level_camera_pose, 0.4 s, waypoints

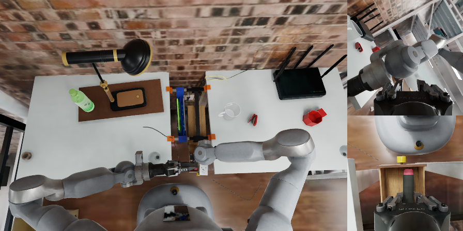R 125 1225 134, -6 100 3, -100 -6 4, 25. L 81 938 76, 99 -7 10, -1 -87 -50, 32. Camera 1148, 0 95 31, 100 0 0
R531806283494600503400494504025 L520734269599493510499413450032

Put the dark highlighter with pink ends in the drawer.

R531809284494600503400494504000 L520734269599493510499414450033
